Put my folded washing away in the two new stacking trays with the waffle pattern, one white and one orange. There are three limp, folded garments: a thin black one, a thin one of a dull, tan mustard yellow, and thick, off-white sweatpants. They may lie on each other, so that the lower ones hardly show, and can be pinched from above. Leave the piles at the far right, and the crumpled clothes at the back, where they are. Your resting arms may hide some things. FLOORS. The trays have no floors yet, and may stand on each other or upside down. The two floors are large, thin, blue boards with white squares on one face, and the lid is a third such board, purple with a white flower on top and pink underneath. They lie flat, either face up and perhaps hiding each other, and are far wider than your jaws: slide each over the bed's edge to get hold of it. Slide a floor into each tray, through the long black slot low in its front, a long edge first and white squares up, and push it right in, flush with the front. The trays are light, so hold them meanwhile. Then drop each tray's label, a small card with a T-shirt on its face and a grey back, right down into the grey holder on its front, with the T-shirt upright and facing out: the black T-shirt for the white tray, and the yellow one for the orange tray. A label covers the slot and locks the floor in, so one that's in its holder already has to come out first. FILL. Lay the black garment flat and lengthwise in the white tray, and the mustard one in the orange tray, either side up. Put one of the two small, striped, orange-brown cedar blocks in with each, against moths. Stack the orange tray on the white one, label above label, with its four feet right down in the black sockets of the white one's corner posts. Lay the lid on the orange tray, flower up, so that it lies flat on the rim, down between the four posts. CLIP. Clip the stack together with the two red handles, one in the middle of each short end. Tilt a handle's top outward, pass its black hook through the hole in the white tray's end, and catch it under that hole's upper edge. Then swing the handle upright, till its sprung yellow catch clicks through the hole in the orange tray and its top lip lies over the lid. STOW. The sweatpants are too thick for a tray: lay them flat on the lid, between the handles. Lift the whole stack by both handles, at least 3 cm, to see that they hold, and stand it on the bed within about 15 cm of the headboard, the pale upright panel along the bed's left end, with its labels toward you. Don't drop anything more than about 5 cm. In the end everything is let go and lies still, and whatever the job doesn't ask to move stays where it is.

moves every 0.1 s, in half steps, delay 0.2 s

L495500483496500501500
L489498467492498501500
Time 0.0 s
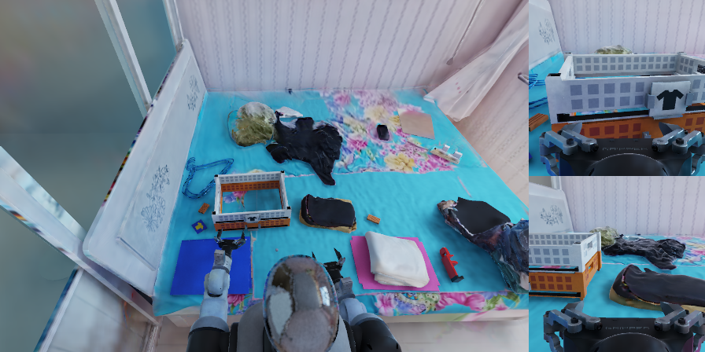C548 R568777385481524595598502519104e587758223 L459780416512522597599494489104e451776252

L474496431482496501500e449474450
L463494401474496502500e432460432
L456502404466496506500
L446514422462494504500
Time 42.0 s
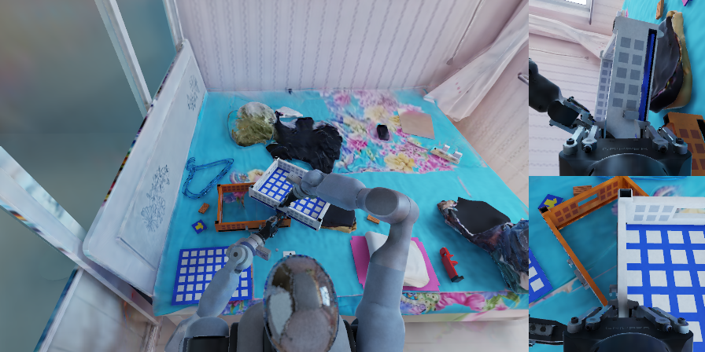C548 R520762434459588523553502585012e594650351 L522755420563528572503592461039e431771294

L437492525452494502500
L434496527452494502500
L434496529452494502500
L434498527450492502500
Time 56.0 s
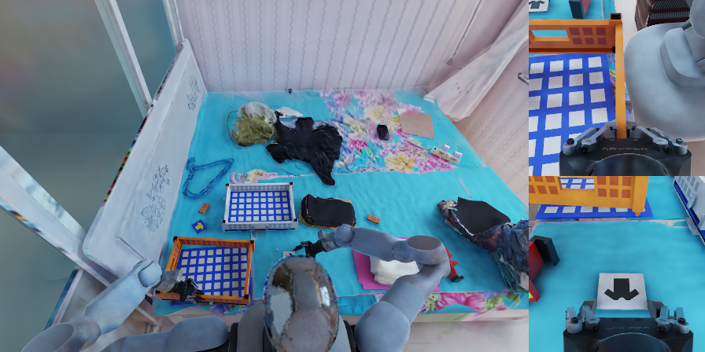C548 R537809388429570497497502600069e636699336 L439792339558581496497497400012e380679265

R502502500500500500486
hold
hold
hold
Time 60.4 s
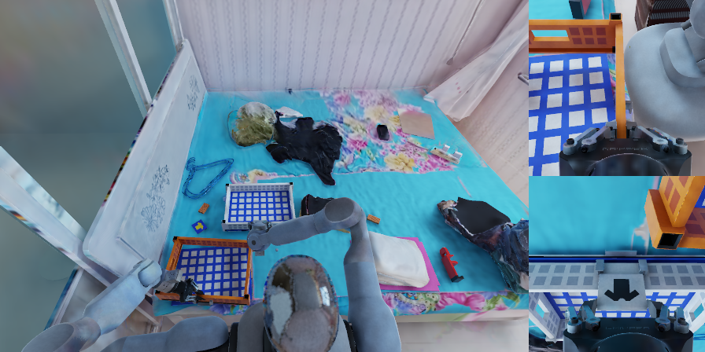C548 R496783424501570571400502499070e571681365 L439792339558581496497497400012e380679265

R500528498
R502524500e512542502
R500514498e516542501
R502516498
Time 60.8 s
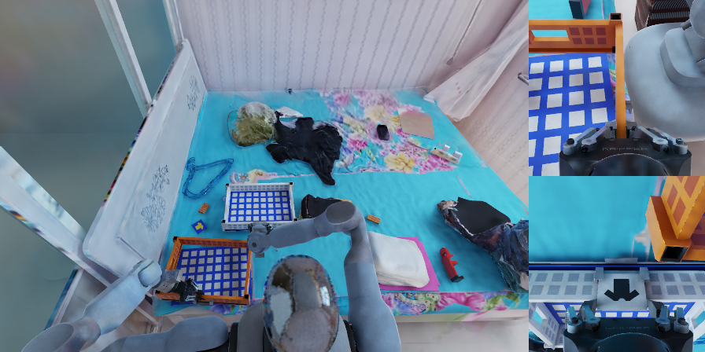C548 R496787424501570571400502499070e574688366 L439792339558581496497497400012e380679265

R498512500
R500514500
R500516498e512538498
R498516498e514544498
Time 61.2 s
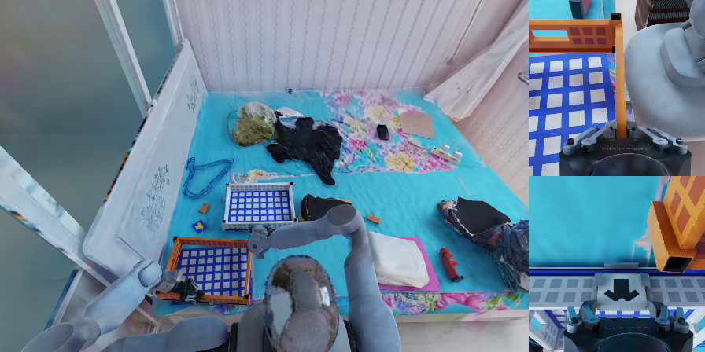C548 R496790424501571571400501500070e575694366 L439792339558581496497497400012e380679265

R502514498
R500504498500500500519
R500500500500500500519
R500500498500500500515
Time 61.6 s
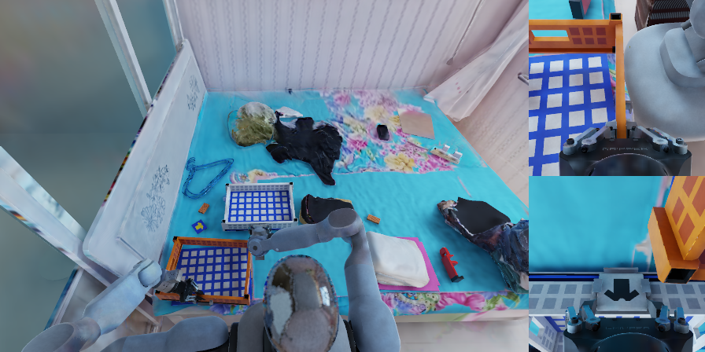C548 R496792424501570571400501500072e576698366 L439792339558581496497497400012e380679265

hold
hold
hold
hold
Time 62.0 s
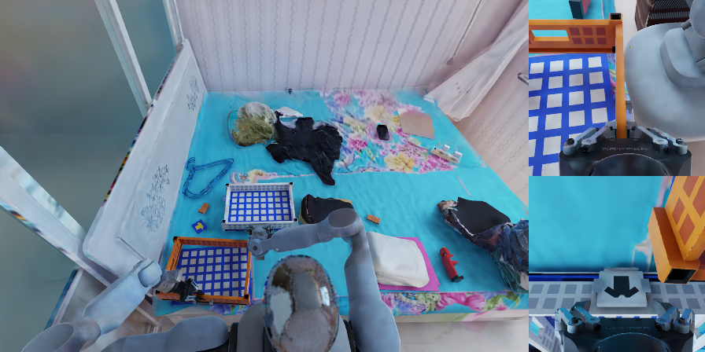C548 R496792424501570571400501500087e577698366 L439792339558581496497497400012e380679265

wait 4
R499486494
R500470486
R509446482500498500516
R519434481500496500516e546470496
R560442508502488502512e595470484
R592458531500480502500
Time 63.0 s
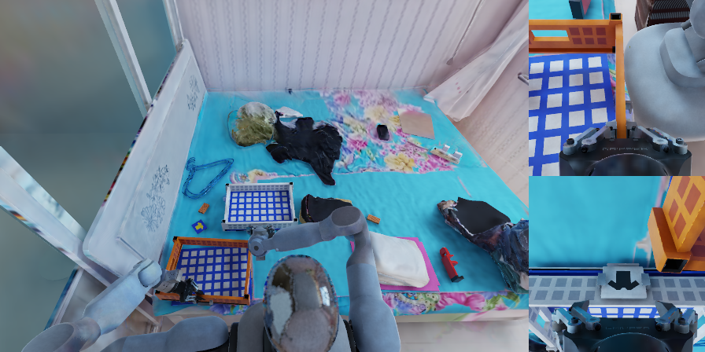C548 R499783420501571571400502499100e584693364 L439792339558581496497497400012e380679265

R623468546500482498500
R617470543502480500500
R619480545502480500500e627482434
R623486546500482500500e616490428
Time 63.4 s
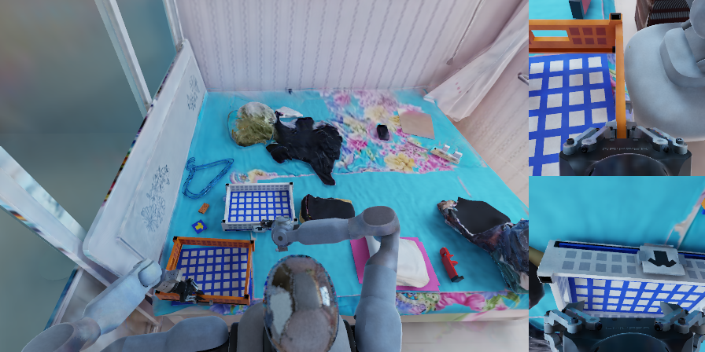C548 R519776428489570571401501484103e607687357 L439792339558581496497497400012e380679265

R623494546500482500500
R628494552502482498500
R628506552500482498500
R629512554500482500500e556512444
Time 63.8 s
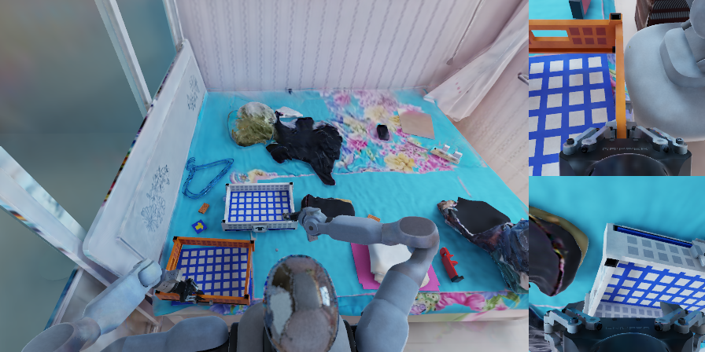C548 R543775437478570568405501469103e628685343 L439792339558581496497497400012e380679265

R629528554500484500500e541522457
R626542552500488500500
R619554547500488498500
R617562545500488498500
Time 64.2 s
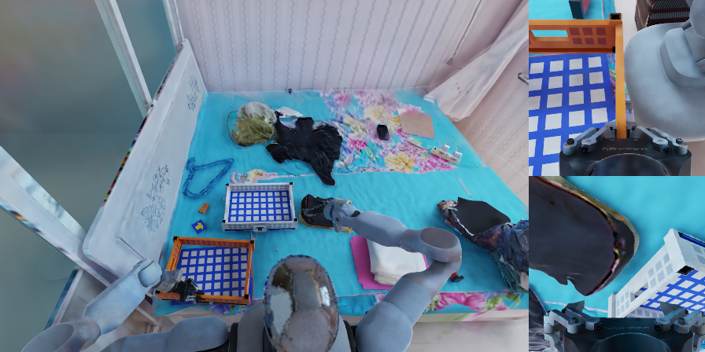C548 R566779447468569564411500455103e637687335 L439792339558581496497497400012e380679265

R600556538500490498500
R584546533500492498500
R555528523
R539520518502498498500e497520505
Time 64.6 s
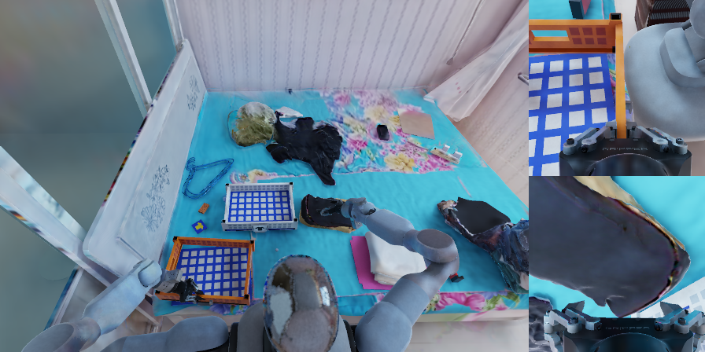C548 R586791455462570561416500446103e637691335 L439792339558581496497497400012e380679265

R515508508
R505502503
hold
hold
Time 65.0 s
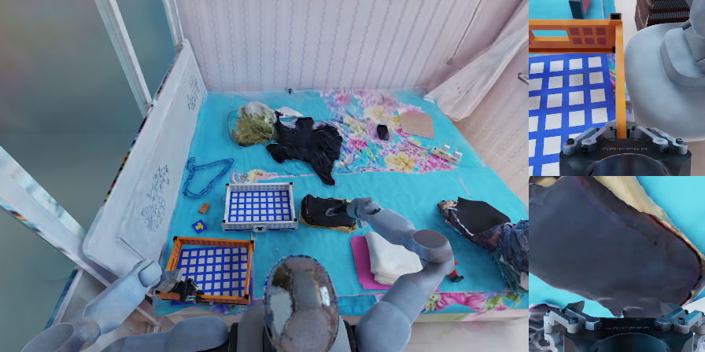C548 R589793456462570561416501445103e636693336 L439792339558581496497497400012e380679265

hold
R502504500
R502510498
R504514497
R502514498
R500516500
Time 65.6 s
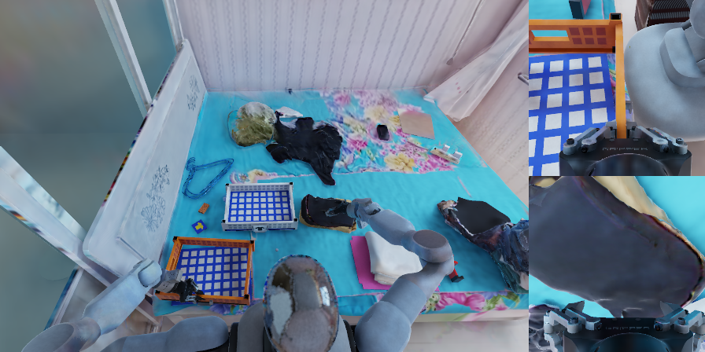C548 R589794456462569561416501446103e636694336 L439792339558581496497497400012e380679265

R500514500
R502514500
R502514500
R500516498
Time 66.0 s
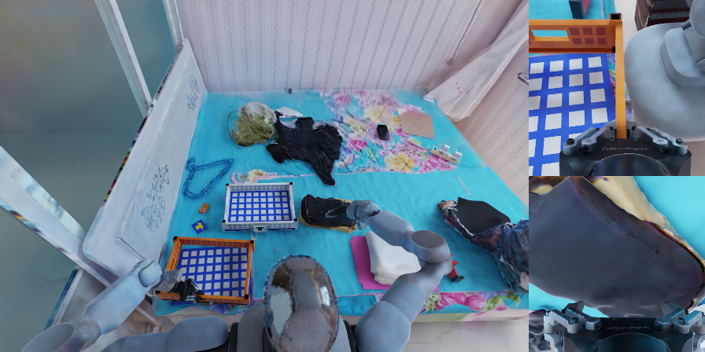C548 R589797456462569561416502446103e635695337 L439792339558581496497497400012e380679265

R500516500
R500516500
R500514500
R500518498
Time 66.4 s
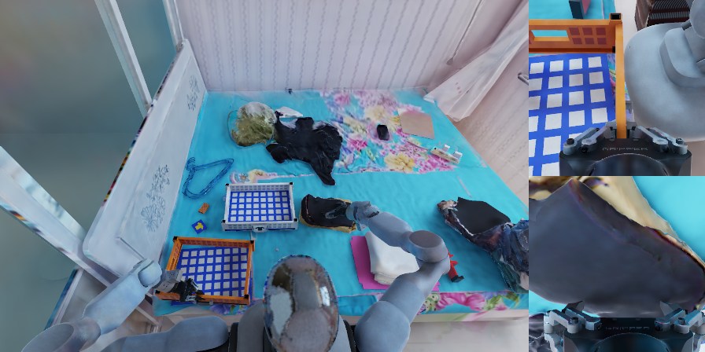C548 R589799456462569561416502445103e635697338 L439792339558581496497497400012e380679265

R499520496
R501522494
R503526491
R503528491
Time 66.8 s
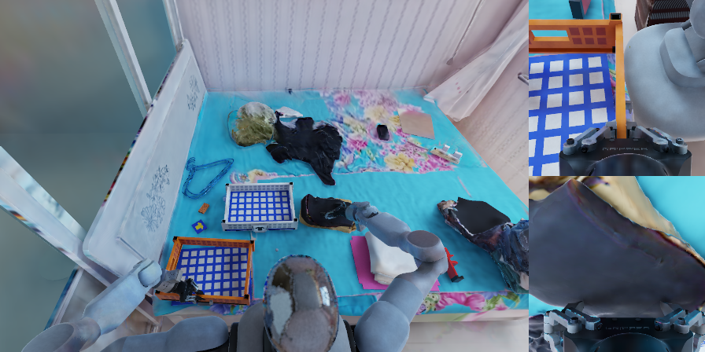C548 R589800457461568562416502445103e634698338 L439792339558581496497497400012e380679265

R500500500500500500500
R500500500
hold
hold
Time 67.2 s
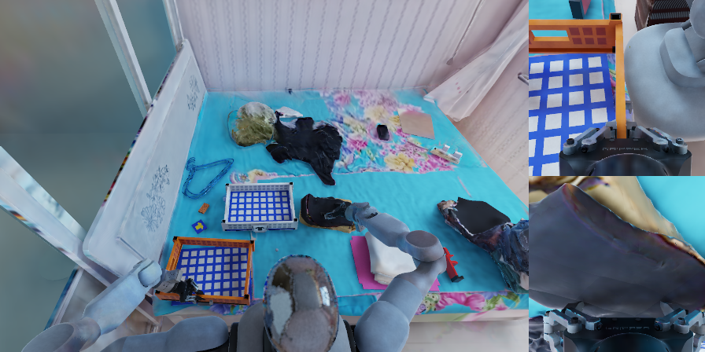C548 R589801457461568562416502445103e634699339 L439792339558581496497497400012e380679265

R500504500500500500460
R500504500500500500460
R497506494498500500460
R499506494498500500460
R499506494498500500460
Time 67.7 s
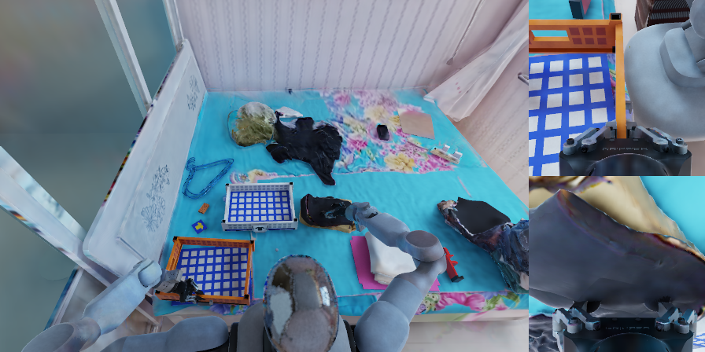C548 R589801458461567563416502446090e634699339 L439792339558581496497497400012e380679265

R499506496498500500460
R499504496
R499504496
R499504496
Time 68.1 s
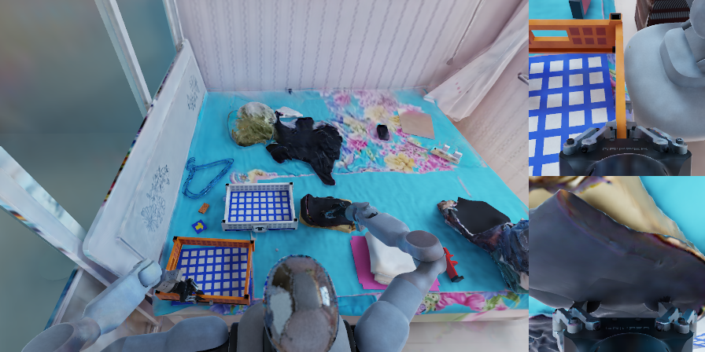C548 R589801458461568563416502446090e634699339 L439792339558581496497497400012e380679265

R499504496
R499504496
R499504496
R499504496
R499504496
R499486494
R501470492498498498490
R501448492498498498490
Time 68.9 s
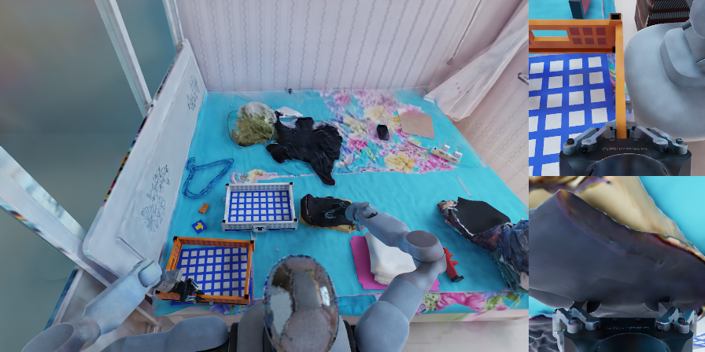C548 R589800456461569561416501446090e635697338 L439792339558581496497497400012e380679265

R502430498500500498490
R498396502
R495368507
R465348522507500503490
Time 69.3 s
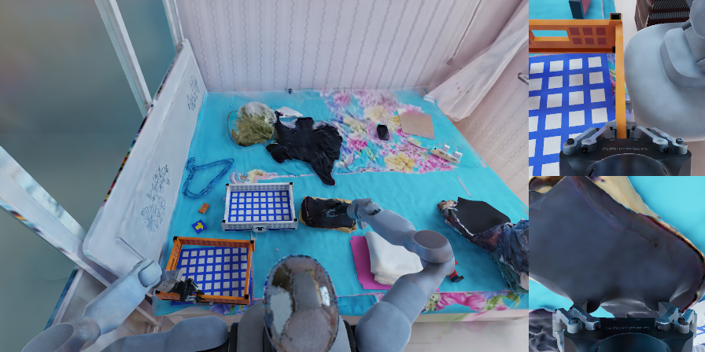C548 R589791453462572558416500445090e637691335 L439792339558581496497497400012e380679265

R439352522507498503490
R398392521507496503490e489482510
R378430522506498501490e476498528
R354468514
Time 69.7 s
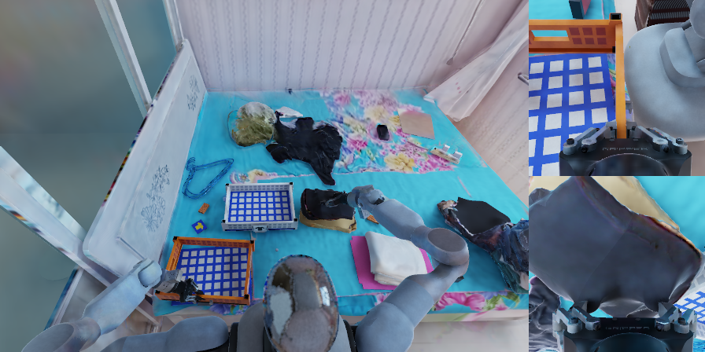C548 R580768455463571559416501446090e638684334 L439792339558581496497497400012e380679265

R353478516
R355480518
R357480518
R357478520
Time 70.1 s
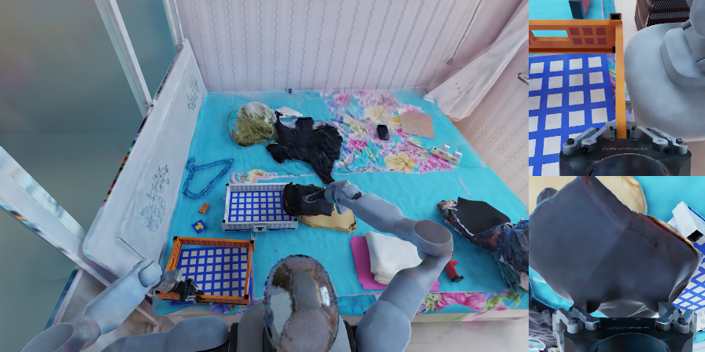C548 R548766457462572559417501445090e627685344 L439792339558581496497497400012e380679265

R357478520505498503490
R362478523
R364478523
R360478523504500501490
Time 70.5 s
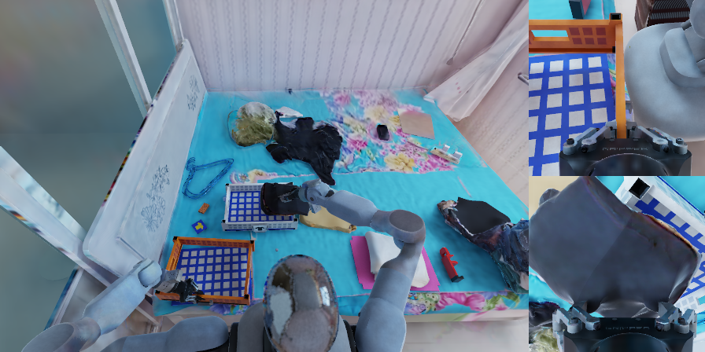C548 R522766458461572558417501444090e613687354 L439792339558581496497497400012e380679265

R360478525
R407522524
R453566520
R499598518
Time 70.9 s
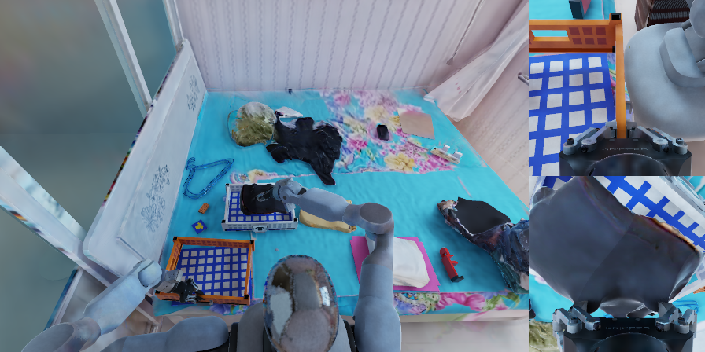C548 R494768459459571558419501442090e595691362 L439792339558581496497497400012e380679265

R502592514
R503570516e489556498
R502554514e491552495
R498530514
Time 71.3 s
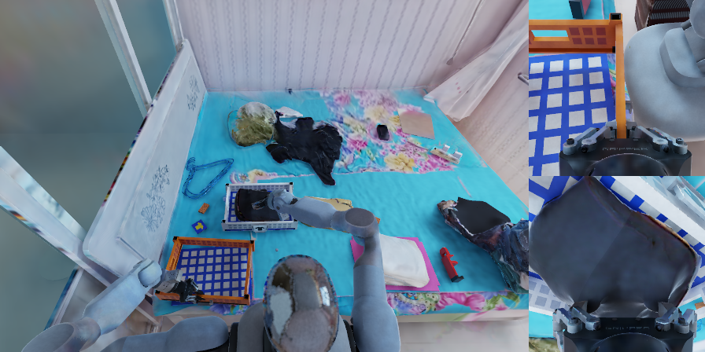C548 R494790460461572558418502443090e589701364 L439792339558581496497497400012e380679265

R498518512
R500502512
R500490512
R500486512504500501514
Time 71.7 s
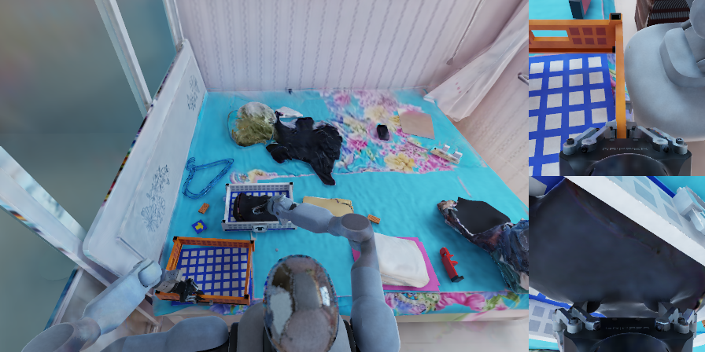C548 R494796460461571558418501443090e587707363 L439792339558581496497497400012e380679265

R500486512504500501514
R502488510502500502512
R505494507
R503498504
